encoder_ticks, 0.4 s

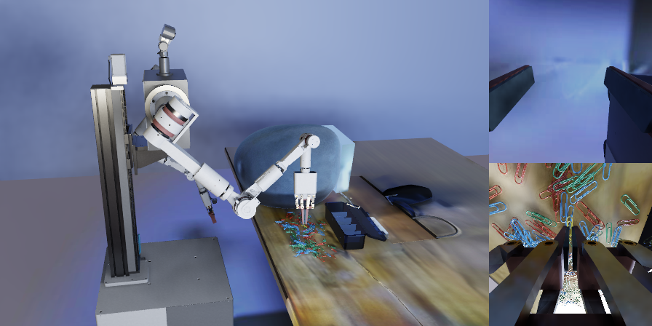R joints 138 -81 -101 -81 5 130 -75, 553 -347 24, -3 -18 -98, 98 -18 1, 3. L joints -51 -81 103 -105 8 48 -20, 284 431 -336, 30 0 -95, 1 -100 0, 78. Torso joints 476. Base. Camera 25 -1959 873, 17 92 -34, 98 -18 0
3621,1125,896,1124,2110,3526,1193,3,1470,1128,3215,858,2135,2590,1821,78,476,0,0,2048

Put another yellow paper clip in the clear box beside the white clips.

3617,1125,896,1125,2110,3521,1193,4,1470,1128,3215,858,2135,2590,1821,78,476,0,0,2048
